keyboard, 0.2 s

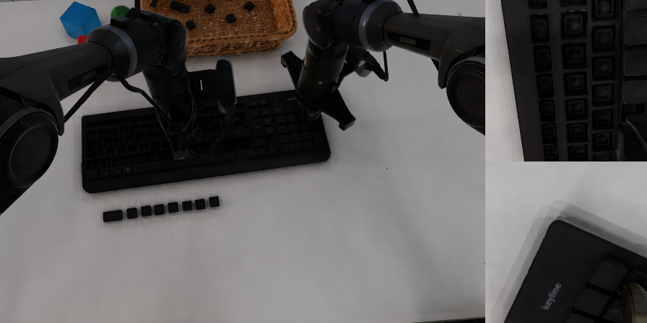R 121 650 409, 1 100 -3, 56 -3 -83, 3. L -96 629 363, 3 100 0, 15 -1 -99, 13. Camera 684, 0 90 44, 100 0 0

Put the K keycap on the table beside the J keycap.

R> a1 L> x13
